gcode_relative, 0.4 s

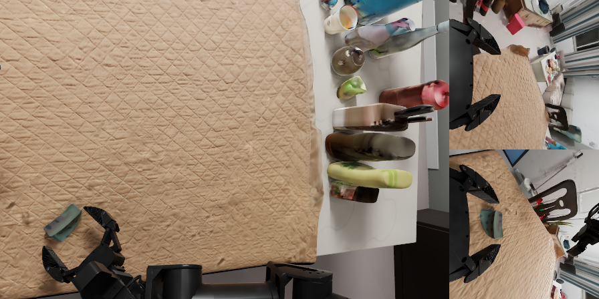R 120 235 43, 55 56 -62, 71 -70 0, 105. L 477 389 159, 77 -26 -59, -37 -92 -8, 105. Camera 304 187 851, -2 -38 -93, 1 -93 38

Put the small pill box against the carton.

T1 G91 G1 X3.1 Y5.4 Z-23.9 A0.1 B0.2 C0.4 S98.5
